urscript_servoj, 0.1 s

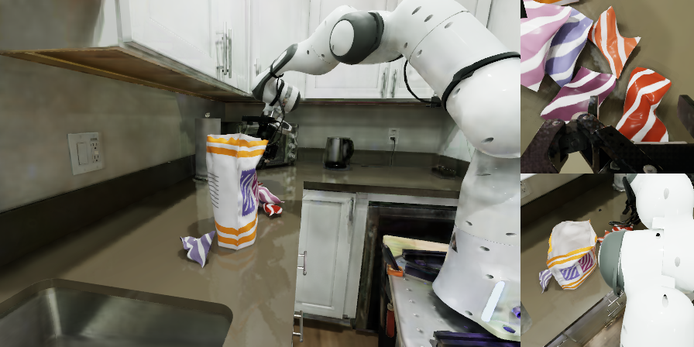R joints -30 42 -13 -77 35 106 57, 603 -363 128, 17 40 -90, 94 -35 2, 74. Camera 236 538 309, 35 -91 -21, -93 -36 2
servoj([-0.5266, 0.7284, -0.2256, -1.3444, 0.6169, 1.8434, 0.9981])
rq_move(39)

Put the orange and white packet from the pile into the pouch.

servoj([-0.5671, 0.8327, -0.2046, -1.2395, 0.6931, 1.8292, 1.0489])
rq_move(38)
